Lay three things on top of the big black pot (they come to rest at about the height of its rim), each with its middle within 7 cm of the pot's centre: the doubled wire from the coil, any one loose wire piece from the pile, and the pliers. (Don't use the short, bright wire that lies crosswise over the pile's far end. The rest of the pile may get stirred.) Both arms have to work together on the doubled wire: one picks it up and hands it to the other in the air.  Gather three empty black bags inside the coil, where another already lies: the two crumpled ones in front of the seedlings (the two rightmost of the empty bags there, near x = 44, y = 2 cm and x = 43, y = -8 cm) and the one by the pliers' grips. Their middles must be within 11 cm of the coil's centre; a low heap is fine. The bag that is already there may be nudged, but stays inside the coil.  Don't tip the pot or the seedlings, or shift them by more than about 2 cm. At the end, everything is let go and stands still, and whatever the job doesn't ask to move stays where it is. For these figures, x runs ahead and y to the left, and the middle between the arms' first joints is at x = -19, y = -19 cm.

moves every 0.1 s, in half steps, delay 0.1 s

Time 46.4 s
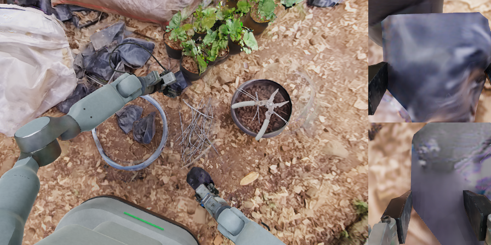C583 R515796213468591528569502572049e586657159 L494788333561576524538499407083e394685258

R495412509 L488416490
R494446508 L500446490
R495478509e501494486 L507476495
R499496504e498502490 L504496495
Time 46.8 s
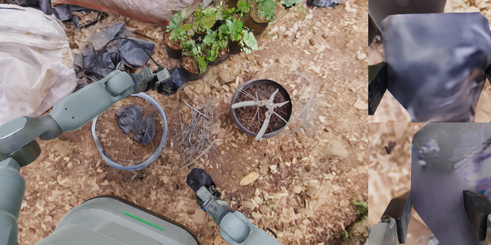C583 R515785214468590528569502572049e588651155 L492777332562575524537499407083e384683258

R502498504
hold
R502498504
hold
L479484488
L457472473
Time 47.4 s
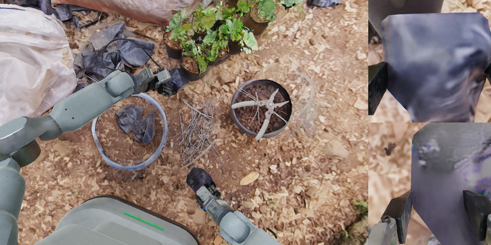C583 R515785214468590529569502572049e588651154 L491776331562574524537499407083e381682257

L444472464
L449474458
L449480455498500499490
L447484457500496500490
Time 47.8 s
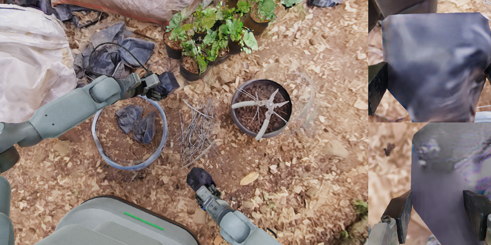C583 R515785214468590529569502572049e588651154 L478771324562575525538499408083e368678252

L446490456
L447494454498496499490
L444496457498494499490
L443498456
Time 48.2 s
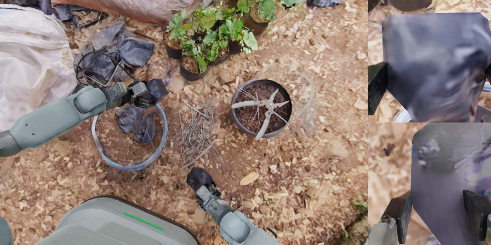C583 R515785214468590529569502572049e588651154 L466770316561575527542499409083e356674246

L444500454500496500490
L443500459500494500490
L446500456
L442500458500496500490
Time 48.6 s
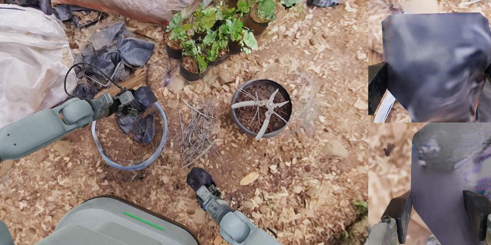C583 R515785214468590529569502572049e588651154 L454770308560575529545499411083e346667240

L440500459500494500490e458468466
L443500456500496500490e463466467
R473502511503498503490 L443500456500496500490
R446502525503498505490 L440500456498494499490
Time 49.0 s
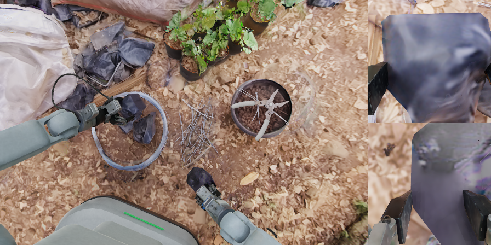C583 R514785215468590529569501572049e588652156 L442770300559574532549499413083e338660234

R431502531505496507490 L440500456
R434502534505496507490 L440502456499496502490
R436504531503496505490 L440506459499494502490
R437504533503496505490 L446510456500494500490
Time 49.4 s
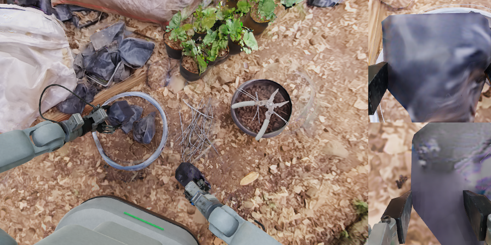C583 R500785222463587531567502574049e585659161 L430770292558574534552499415083e333652232

R436504531505496507490e476542519 L449530461
R436504531505498507490e475544515 L456550462
R435506529503498505490 L468566476
R434504534503496505490 L480576484
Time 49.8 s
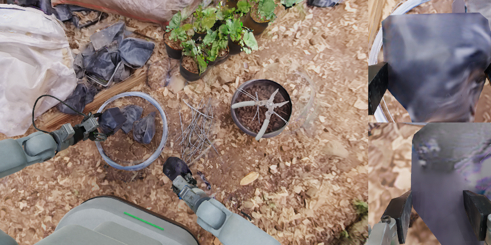C583 R486785228458585533565502576049e580667166 L421778286557574535553499415083e332652229

R435504532505496507490 L488576490
R438504532505498507490 L488574496
R436504531503498505490 L490558500
R435504532503496505490 L493542499e515536484
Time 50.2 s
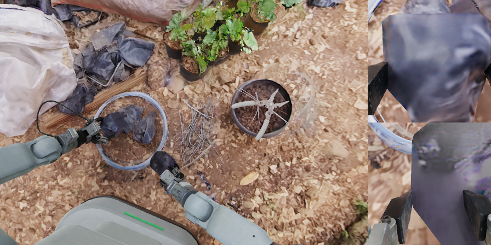C583 R473786235454582535563502578049e574674172 L420791285557574535554499416083e336661227

R435504532506496505490 L496522502500498500520e507520488
R438506532506498505490e464536519 L497512500499498502520
R435504532503496505490 L496506499499498502517
R435504532503496505490 L500504500500500500506
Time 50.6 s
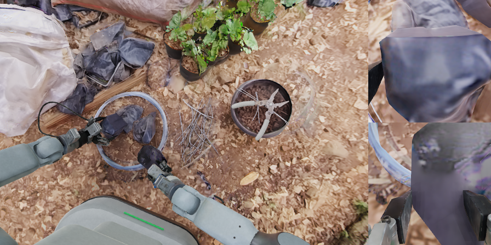C583 R460786241450579536560502580049e567681178 L419794285556575535554499416101e336663225

R445504530503498505490 L495474496
R453504523503498505490 L489444491
R460504521 L486432491
R457506521505498504490 L485432493
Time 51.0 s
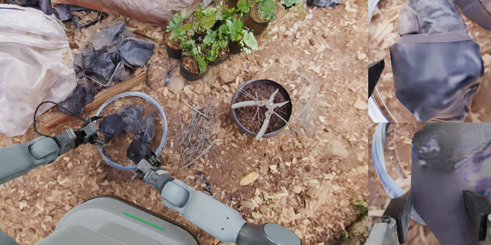C583 R450786246447576537559502581049e561685183 L416785284556575536554499416101e333655227

R455510523503498505490 L481432495
R460512521502498504490 L477436499501500498500
R460524521498498496490 L474440507502500494500
R457536521495498491490e443528526 L466444511504502493500
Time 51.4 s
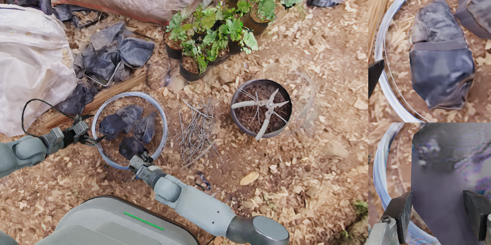C583 R441789251445575537557501582049e554689187 L411772285558573536555499416101e329642230

R466528516495500493490e455522517 L470462512
R479532514494502492490 L474472510503500497500
R484542510492502488490 L477472509502500494500
R478536511492500491490 L473476511
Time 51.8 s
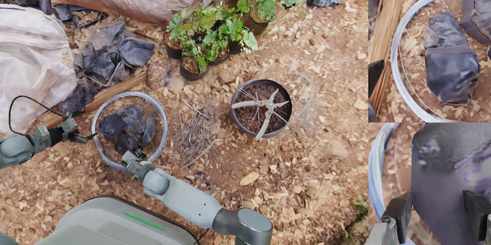C583 R435796253451580533557501582049e545693191 L406765287561570538554499416101e328633232

R488524506494500495490 L481488508
R499518504 L484488507501500498500
R502514501 L484486507
R498510499 L481490508501500498500
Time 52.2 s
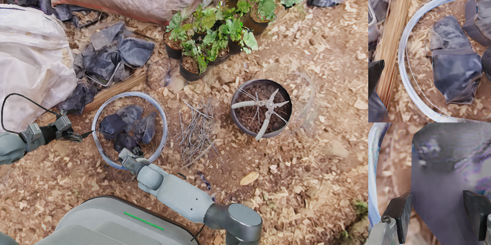C583 R434800254453582531558502582049e540694194 L402762289561569538554499416101e328629234

R497508497 L486490504
R496508499 L486492504
R496508499e496496512 L486492504501502498500
R497508497e498496512 L487492503
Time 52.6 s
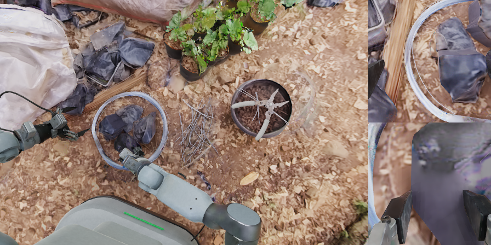C583 R434801254453582531558503582049e540694194 L401759291563567539554498416101e328627235

R499506502 L486498501
R500504503503500500526 L493500499
R499502502502500501526 L497502497
R498502499500500500523 L497502497
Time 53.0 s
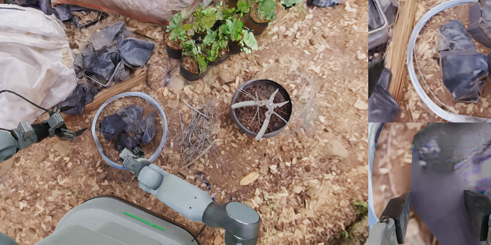C583 R434802254452582532557502582067e539694195 L399759291563567539554499416101e328626235

R498502499500500500507
hold
hold
hold
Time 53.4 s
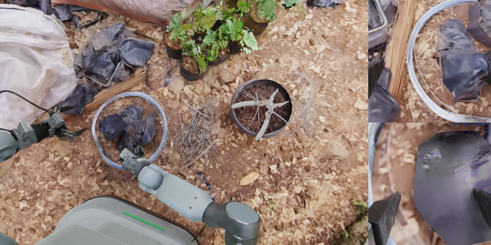C583 R434802254452582532557502582074e542693194 L399759291563568539554499416101e328626235

hold
R507456495502500504500
R513410490506500508500
R527388489510502510500
R531388484508504512500
R540404479508504512500
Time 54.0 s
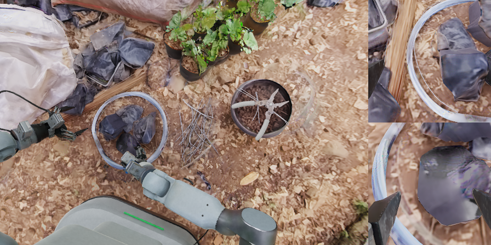C583 R440784251449578536559501581074e553689189 L399759291563568539554499416101e328626235

R543416479508506512500
R549424478508506509500
R548424480508506509500
R527452489505504507500
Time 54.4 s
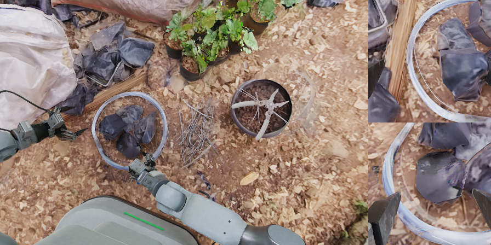C583 R450769246445572542562501578074e565682180 L399759291563568539554499416101e328626235

R507480498
R497494503
R499496504
R500496503
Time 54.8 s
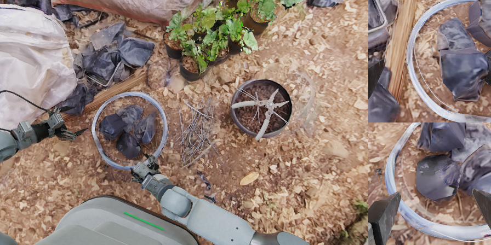C583 R451767246445571543563501578074e568680177 L399759291563568539554499416101e328626235

hold
hold
hold
hold
hold
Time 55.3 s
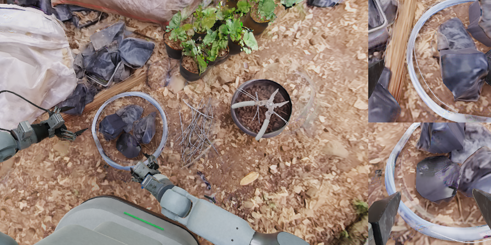C583 R450767246445571543563501578074e568680177 L399759291563568539554499416101e328626235

hold
hold
hold
hold
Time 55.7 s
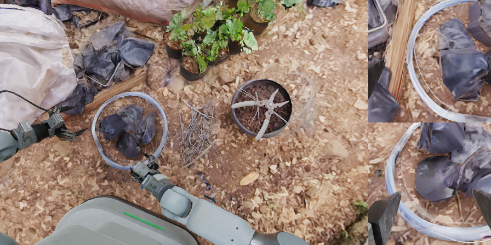C583 R450767246445571544563501578074e568680177 L399759291563568539554499416101e328626235

hold
hold
hold
hold
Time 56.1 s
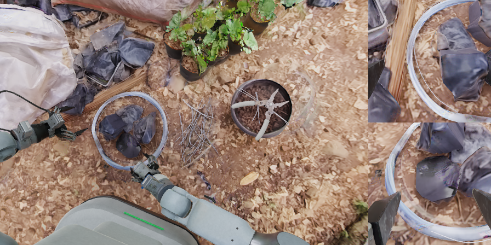C583 R450767246445571544563501578074e568680177 L399759291563568539554499416101e328626235

done
